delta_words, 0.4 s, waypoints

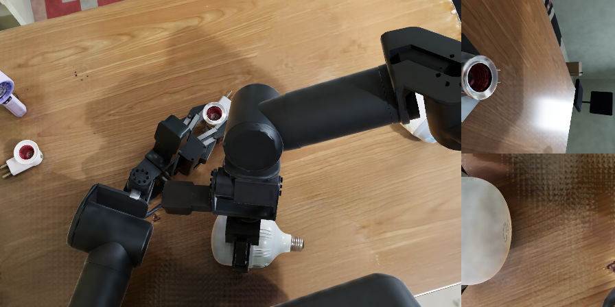R 22 1007 91, 0 95 -31, 11 31 95, 96. L -31 1024 322, 59 38 71, 77 0 -64, 33. Camera 1044, 0 97 24, 100 0 0

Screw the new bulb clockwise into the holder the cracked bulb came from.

R up 32 away 6 tipaway 0 close 41 L close 33
